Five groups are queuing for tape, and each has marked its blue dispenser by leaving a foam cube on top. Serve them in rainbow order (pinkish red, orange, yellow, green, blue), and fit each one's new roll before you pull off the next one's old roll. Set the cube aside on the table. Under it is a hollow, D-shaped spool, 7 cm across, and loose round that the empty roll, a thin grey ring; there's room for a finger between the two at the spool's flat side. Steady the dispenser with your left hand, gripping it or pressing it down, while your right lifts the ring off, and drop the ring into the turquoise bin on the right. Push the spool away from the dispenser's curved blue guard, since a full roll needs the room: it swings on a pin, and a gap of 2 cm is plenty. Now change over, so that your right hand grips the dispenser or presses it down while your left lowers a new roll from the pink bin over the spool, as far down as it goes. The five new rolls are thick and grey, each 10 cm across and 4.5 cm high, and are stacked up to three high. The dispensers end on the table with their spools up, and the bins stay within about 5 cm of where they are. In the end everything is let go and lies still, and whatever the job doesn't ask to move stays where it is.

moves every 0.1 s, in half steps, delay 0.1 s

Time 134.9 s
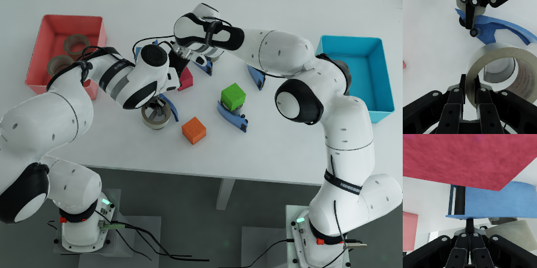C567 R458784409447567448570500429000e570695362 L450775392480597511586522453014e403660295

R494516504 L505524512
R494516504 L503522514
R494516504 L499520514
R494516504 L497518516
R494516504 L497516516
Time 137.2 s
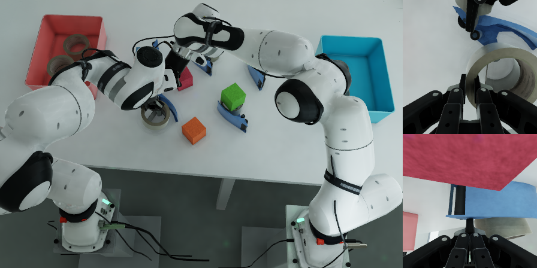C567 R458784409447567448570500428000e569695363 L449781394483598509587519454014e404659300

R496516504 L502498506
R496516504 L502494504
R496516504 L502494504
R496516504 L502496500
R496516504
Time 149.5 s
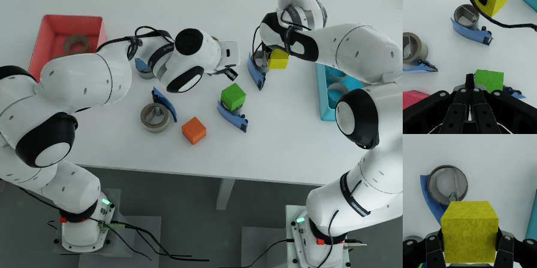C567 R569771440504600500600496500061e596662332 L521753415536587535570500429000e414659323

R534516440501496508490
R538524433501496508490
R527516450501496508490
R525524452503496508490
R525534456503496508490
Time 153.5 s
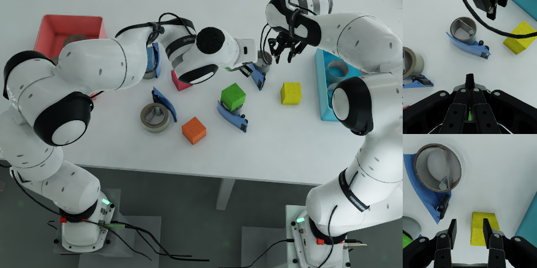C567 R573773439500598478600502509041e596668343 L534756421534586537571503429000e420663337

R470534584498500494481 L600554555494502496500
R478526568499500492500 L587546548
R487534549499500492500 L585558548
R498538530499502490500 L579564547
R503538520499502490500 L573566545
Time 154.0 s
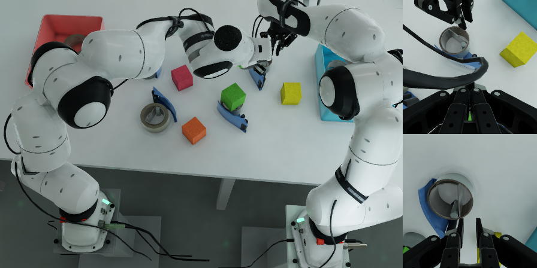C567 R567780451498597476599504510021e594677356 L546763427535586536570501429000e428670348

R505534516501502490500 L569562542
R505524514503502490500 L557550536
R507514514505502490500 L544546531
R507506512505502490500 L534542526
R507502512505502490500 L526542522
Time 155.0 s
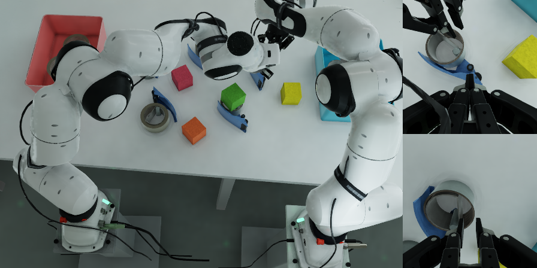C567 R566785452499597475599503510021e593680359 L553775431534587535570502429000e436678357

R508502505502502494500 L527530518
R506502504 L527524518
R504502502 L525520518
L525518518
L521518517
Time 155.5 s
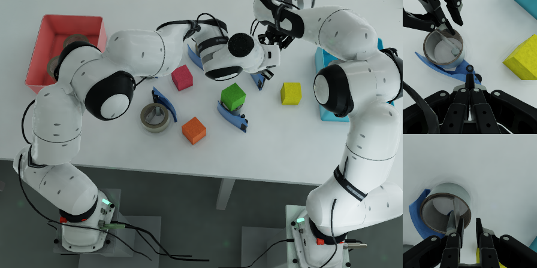C567 R567785453502597476600500509021e593680359 L554777431534587535570501429000e437680358

L517516511
L510510505
L504502502
L498494498
L496492496
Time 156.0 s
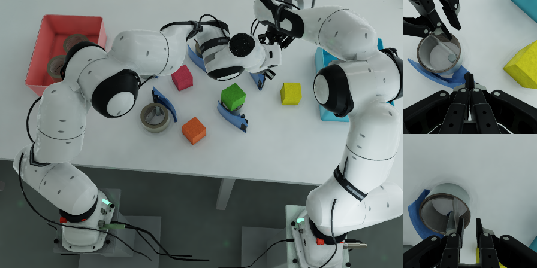C567 R567785453502597476600500509021e593680359 L557780433536587534570499428000e439683360

L494494496
L494494496
L492496497
L492496497
L492496497
L492496497
L492496497
L492498497
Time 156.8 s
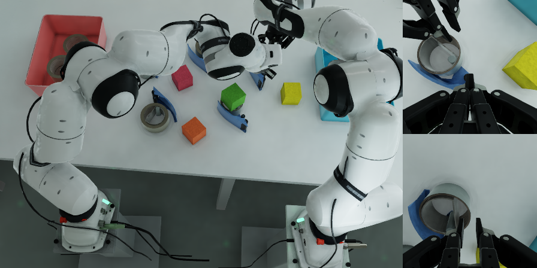C567 R567785453502597476600500509021e593680359 L558779434537586535570499428000e439683360

L492500495
L492502497
L494502496
L496502500
hold
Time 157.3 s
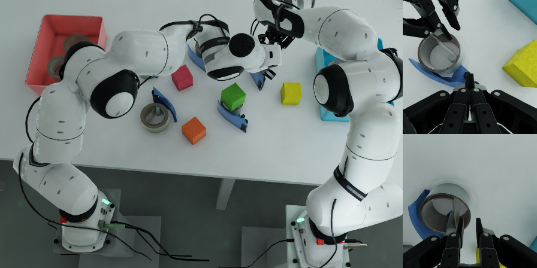C567 R567785453502597476600500509021e593680359 L557779433536587535570500428000e438682360

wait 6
R500506498 L500514500
R500514498 L500530502
R500524498 L502536502
R500532498 L506538502
R500540500 L512536501
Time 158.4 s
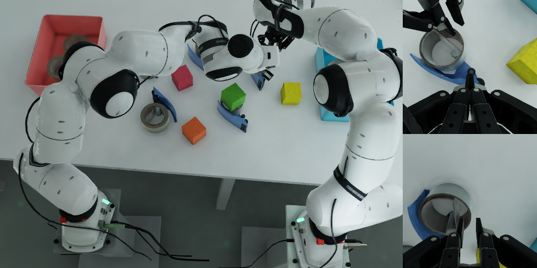C567 R567786453502597476600500509021e593681359 L555781433534587534570501429000e438682360

R500542500 L518536501
R502544500 L522528501
R502542498 L524522500
R502532498 L524516502
R504520496 L524516502
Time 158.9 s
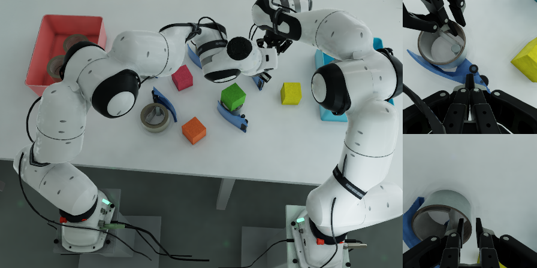C567 R567793453502597475600500509021e592683361 L554784433534588534570501429000e439683360

R504512496502500498479 L522516503
R504506496502500498479 L516516501
R504506496502500498480 L512516501
R504506496502500498495 L508516501
R504506496502500498495 L504516502
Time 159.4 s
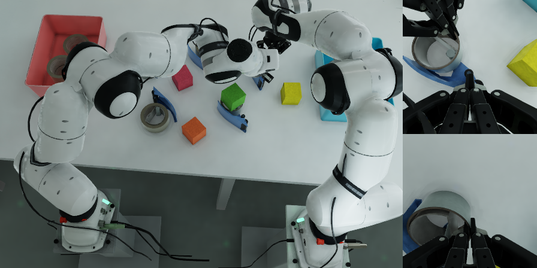C567 R567794453502597475600500509005e592684362 L557784433536586535570500428000e440684361

R504504496502500500495 L500516500
R504504496 L498516498
R504504496 L496516498
R504504496 L494516498
R502504496 L494516498
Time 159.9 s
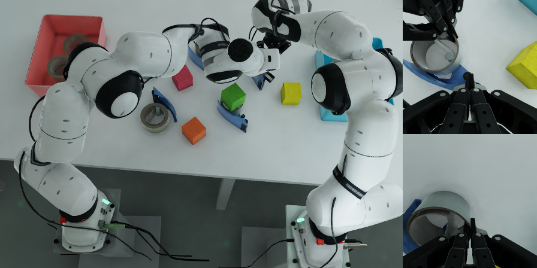C567 R567794453502597476600500510005e592683362 L557784433537586535570500428000e440684361

R502482496 L494516498
R502460496 L494516498
R502442496 L494516498
R502428496 L494516498
R502422496 L494516498
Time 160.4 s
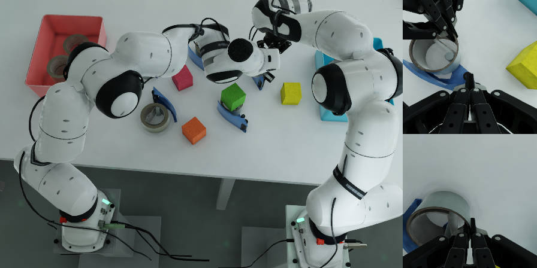C567 R567792453502597477600500509005e592682361 L557784434537586535570499428000e440684361

R502432496 L494516498
R500440498 L494516498
R498448498 L494516498
R498452500 L494516498
R498452500 L494516498
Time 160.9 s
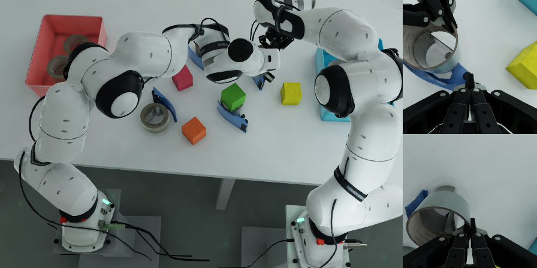C567 R568785453503597478600499509005e593679358 L558784434537586535570499428000e440684361

R498452500 L494516496
R496450500 L494516496
R496450500 L492516497
R496456502 L492516497
R496462502 L492516497
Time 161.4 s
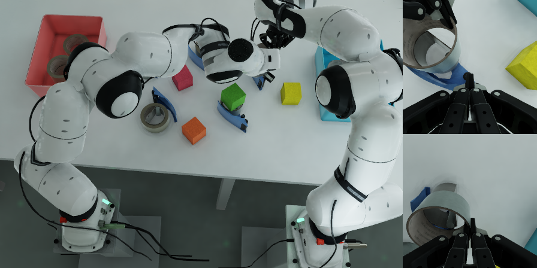C567 R568782453503597478600499509005e593678357 L558784434537586535570499428000e440685361

R496466502 L492516497
R496468502 L492516497
R494468502 L492516497
R494468502 L492516497
R494474502 L492516497
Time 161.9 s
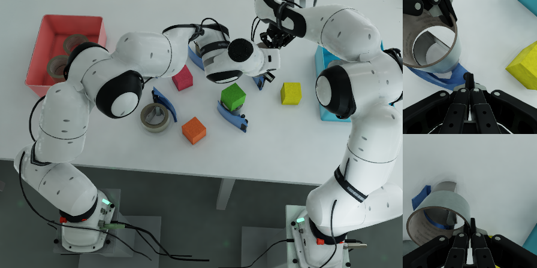C567 R568780452503597477600499509005e593678357 L558784434537586535570499428000e440685361

R494482502 L492516497
R494494500 L492516497
R494500498 L492516497
R494504498 L492516497
R496506498 L492516497
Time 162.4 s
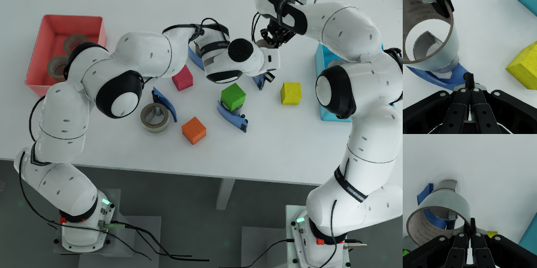C567 R568777453503597476600499509005e593678357 L558784434537586535570499428000e440685361

R496506500 L492516497
R496506500 L492516497
R496506500 L492516497
R498506500 L492516497
R500506500 L492516497
R500504502 L492516497
L492516497
L492516497
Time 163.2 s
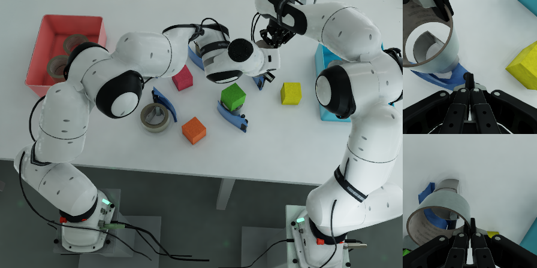C567 R567777453502597476600500509005e593678357 L558784434537586535570499428000e440685361

L492516497
L492516497
R510468501500490500496 L492516497
R520438499502482500496 L492516497
R557414490500470498496 L492516497
R593398480502462496496 L492516497
R613412474502462494496 L492516497
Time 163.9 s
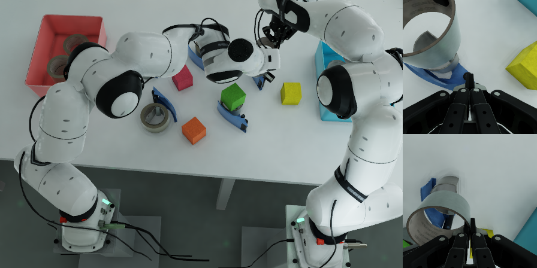C567 R570772453502597476598503519005e594677356 L558784434537586535570499428000e440685361

R620430470501464492496 L492516497
R618454464501466490496 L492516497
R590474464501474490496 L492516497
R588484462501474490496 L492516497
R592484464501472488496 L492516497
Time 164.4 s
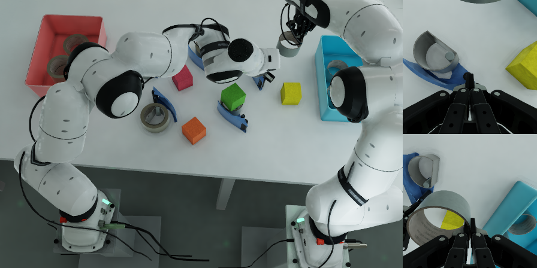C567 R588761452505597477592505539005e599672350 L558784434537586535570499428000e440685361

R604484465503470488496 L492516497
R586484468503476490496 L492516497
R590486468503476490496 L492516497
R594488466503472490496 L492516497
R604490465505468490496 L492516497
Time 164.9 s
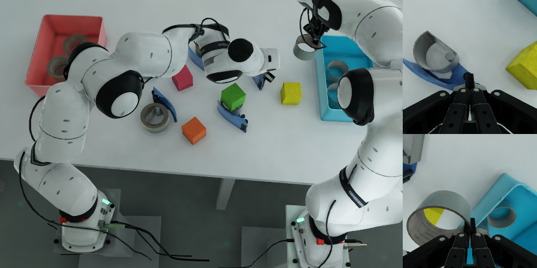C567 R602759449509597478585504553005e602669347 L558784434537586535570499428000e440685361

R586492468505476490496 L492516497
R590492466503476490496 L492516497
R594494464503472490496 L492516497
R602494463503468490496 L492516497
R584494466503476490496 L492516497
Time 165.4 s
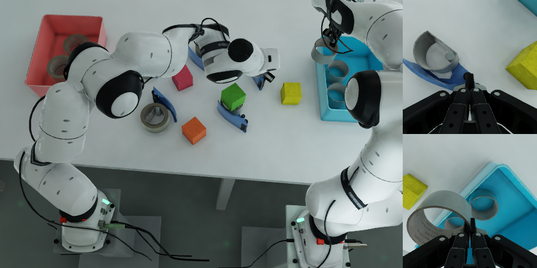C567 R617759447512597481575504566005e605667343 L558784434537586535570499428000e440685361

R586496464503476490496 L492516497
R590498464503472490496 L492516497
R600502463503468490496 L492516497
R582500464503476490496 L492516497
R582504464501476490496 L492516497
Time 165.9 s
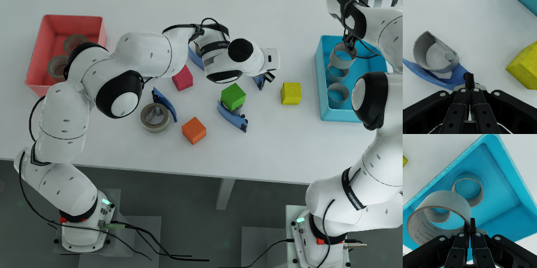C567 R633761444515598484564503577005e607665339 L558784434537586535570499428000e440685361

R584506464501472490496 L492516497
R594512464501468490496 L492516497
R578508467501474490496 L492516497
R568524465501476490496 L492516497
R554534470501478490496 L492516497
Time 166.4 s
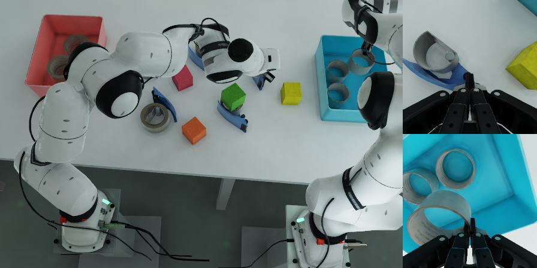C567 R647765442517598487552502586005e610664338 L558784434537586535570499428000e440685361

R546542471501478490496 L492516497
R538536473501482492496 L492516497
R529534478501488492496 L492516497
R521530483501492492496 L492516497
R515528487499494492496 L492516497
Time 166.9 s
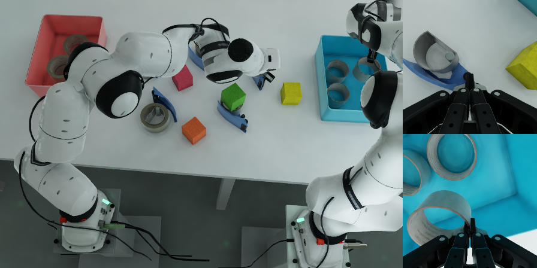C567 R653772439518598490544501590005e611664338 L558784434537586535570499428000e440685361

R513526489499494490496 L492516497
R513524491499494490496 L492516497
R514524493499496490496 L492516497
R514522493499496492496 L492516497
R514522493499496492496 L492516497
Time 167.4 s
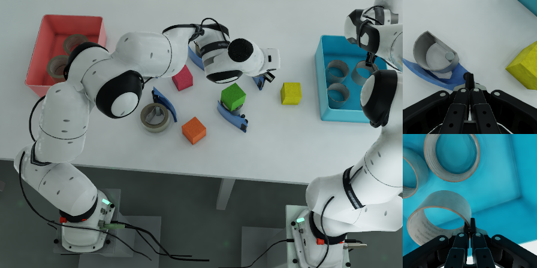C567 R653777439518598490543501590005e612665338 L558784434537586535570499428000e440685361

R514518493499498492496 L492516497
R514512493501498492496 L492516497
R514506493501498492496 L492516497
R513502491501498490496 L492516497
R511500491499498490496 L492516497
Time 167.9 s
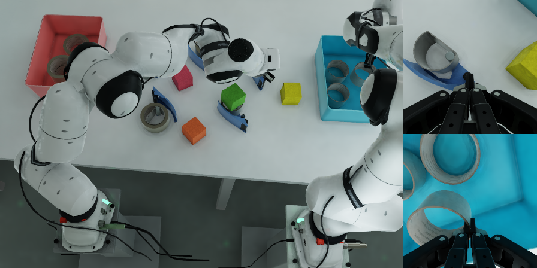C567 R653779439518598490542501591005e612666340 L558784434537586535570499428000e440685361

R511500491499498490496 L492516497
R507500491502500494496 L492516497
R504500494 L492516497
R502498494 L492516497
R500494494 L492516497
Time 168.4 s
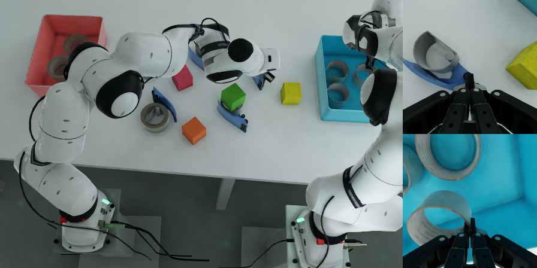C567 R655780438521597490541500591005e612666339 L558784434537586535570499428000e440685361

R496492496 L492516497
R496492496 L492516497
R496492496 L492516497
R496496496 L492516497
L492516497
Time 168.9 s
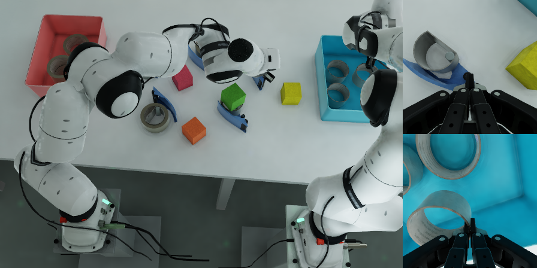C567 R655779438522597491542499591005e612665339 L558784434537586535570499428000e440685361

L492516497
L492516497
L492516497
L492516497
L492516497
R500500502498500500516 L492516497
R500500502498500500516 L492516497
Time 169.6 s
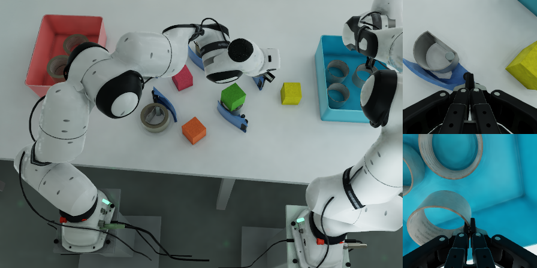C567 R655779437522597491542499591005e611665338 L558784434537586535570499428000e440685361

R500500502498500500516 L492516497
L492516497
L492516497
L492516497
L492516497
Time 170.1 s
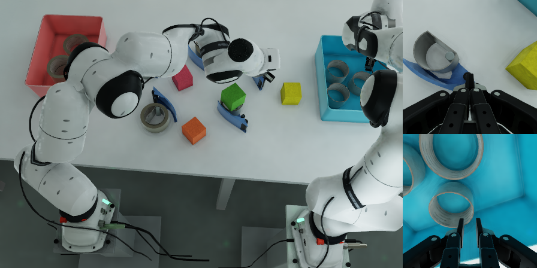C567 R655779437522597490542500591020e611665338 L558784434537586535570499428000e440685361

R502500504 L492516497
R502500506 L492516497
R502500506 L492516497
R502502506 L492516497
R500474504 L492516497
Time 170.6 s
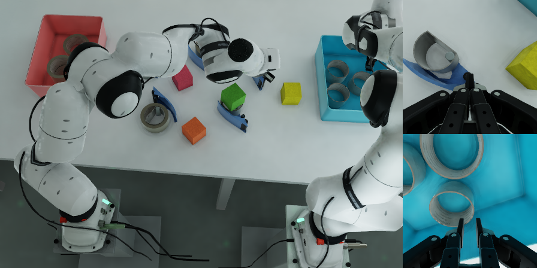C567 R655779437522597490542500591020e611665338 L558784434537586535570499428000e440685361

R500444504 L492516497
R500446502 L492516497
R474442504502508500500 L492516497
R446442502502516502500 L492516497
R428444503502522502500 L492516497
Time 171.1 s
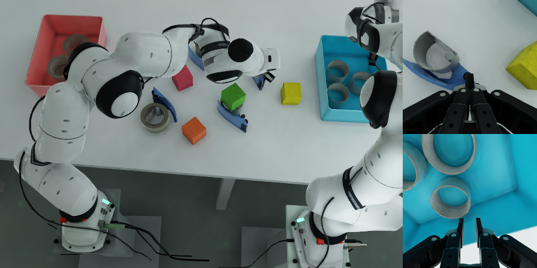C567 R655771439523597489544500590020e611664338 L558784434537586535570499428000e440685361

R408454506502526502500 L492516497
R400466509502528504500 L492516497
R394478509502528506500 L492516497
R420488505502520506500 L492516497
R420496507503522508493 L492516497
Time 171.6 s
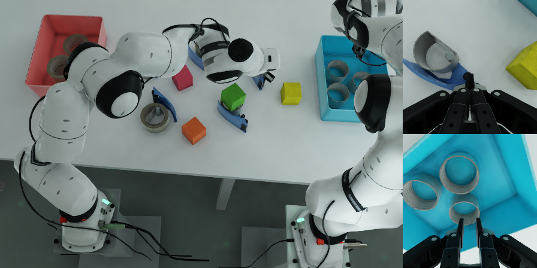C567 R640764441523596486557498582020e607664337 L558784434537586535570499428000e440685361

R414500508503524508493 L492516497
R402502510503528508494 L492516497
R419504511501522508500 L492516497
R415508516501522510500 L492516497
R411514518501526510500 L492516497
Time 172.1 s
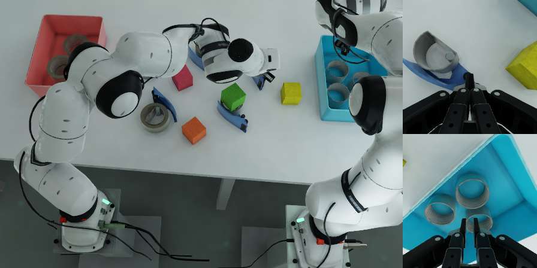C567 R626763442522596484568497574014e604664338 L558784434537586535570499428000e440685361

R401516521501528510500 L492516497
R419514517499522508500 L492516497
R415516518499522508493 L492516497
R409516520501526510493 L492516497
R399518521501528510494 L492516497
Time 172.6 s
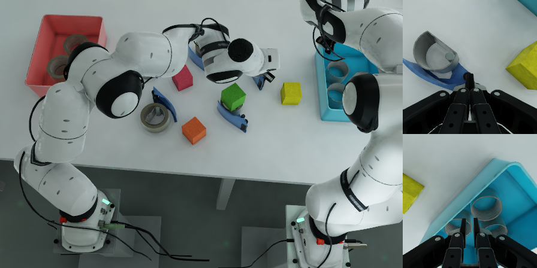C567 R612764444519596482577496563010e602666341 L558784434537586535570499428000e440685361

R419514517501522510500 L492516497
R415516518499522508500 L492516497
R411518518499526508500 L492516497
R399520521499528510500 L492516497
R417518518499522510500 L492516497
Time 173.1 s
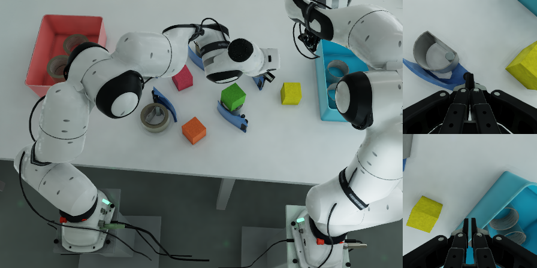C567 R598766446517597480586496551007e599668345 L558784434537586535570499428000e440685361

R415520518499522510493 L492516497
R411522518499526510493 L492516497
R399524519499528510493 L492516497
R417518516499522508500 L492516497
R415522518499522508500 L492516497
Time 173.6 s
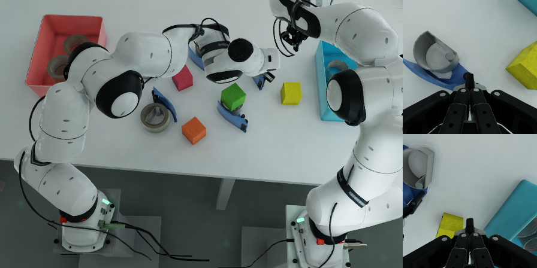C567 R583769449513597478592496539000e596672350 L558784434537586535570499428000e440685361

R409524518499526510500 L492516497
R399528521499530510500 L492516497
R419522517499522510500 L492516497
R419528517499522510500 L492516497
R423530515499522510500 L492516497
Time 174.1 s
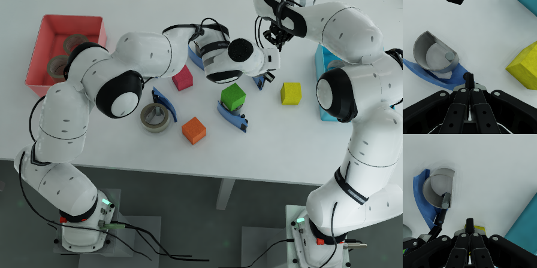C567 R570773451510597478597496526000e592676354 L558784434537586535570499428000e440685361

R425532515499524510500 L492516497
R429530515499520510500 L492516497
R441524514499516510500 L492516497
R455526513499512510500 L492516497
R465526510499510510500 L492516497
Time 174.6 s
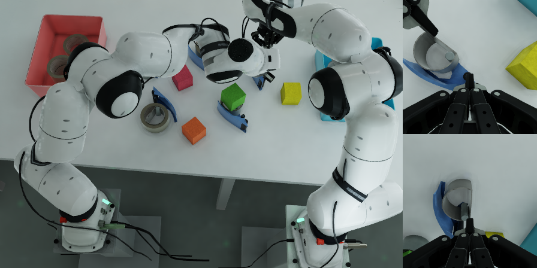C567 R560778452508597476599495515000e589680358 L558784434537586535570499428000e440685361

R471526510499510510500 L492516497
R473526510501508510500 L492516497
R473524510501508512500 L492516497
R473524510501506512500 L492516497
R473524510501506512500 L492516497
